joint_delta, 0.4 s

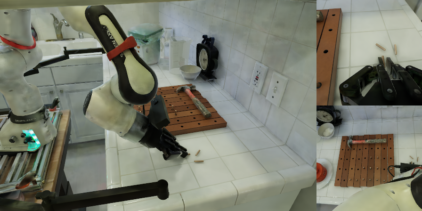R joints -21 20 -14 -129 125 149 36, 537 -323 15, 79 -8 -61, -10 -99 0, 15. Camera 344 -796 500, 19 83 -52, 97 -23 0

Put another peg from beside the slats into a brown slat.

R500503500503502499498498
